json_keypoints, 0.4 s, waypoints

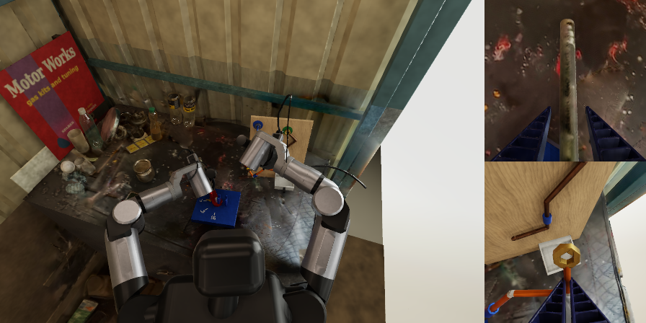R 526 -245 206, 45 -43 -78, -45 -86 22, 7. L 599 83 63, 65 2 -76, 33 -91 26, 43. Camera -115 -40 1040, 63 -4 -78, -6 -100 0
{"right": {"points": [473.0, -192.9, 299.8, 532.6, -233.2, 202.8, 520.3, -256.5, 208.7]}, "left": {"points": [521.4, 81.2, 153.6, 609.7, 54.4, 70.7, 589.1, 111.7, 54.3]}}

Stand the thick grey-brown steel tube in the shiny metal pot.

{"right": {"points": [471.5, -203.8, 300.7, 543.4, -252.0, 217.0, 537.5, -269.6, 224.5]}, "left": {"points": [535.6, 82.1, 135.8, 616.8, 75.1, 47.1, 610.2, 93.2, 41.9]}}
